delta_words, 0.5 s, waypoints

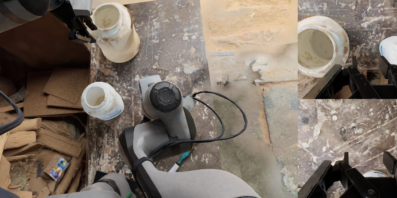R -92 765 150, -20 97 10, -49 -1 -87, 62. L -255 564 365, 18 98 -2, -1 -2 -100, 43. Camera 861, -13 96 25, 99 13 0

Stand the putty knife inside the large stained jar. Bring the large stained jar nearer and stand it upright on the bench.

R right 57 up 10 near 57 tipnear 4 cw 18 tipright 6 close 1 L right 10 down 24 away 58 tipaway 2 cw 5 tipleft 11 close 1
